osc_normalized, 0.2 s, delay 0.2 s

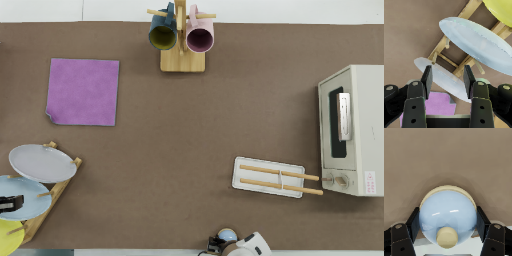R 169 -139 10, 0 0 -100, -18 -98 0, 67. L 334 422 237, 1 0 -100, -10 100 0, 42. Camera 436 -18 875, 12 -1 -99, 0 -100 1

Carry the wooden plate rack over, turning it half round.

[0.013, 0.021, 0.133, -0.003, 0.003, -0.055, 0.39, -0.004, 0.000, 0.004, 0.000, 0.000, 0.000, 0.04]
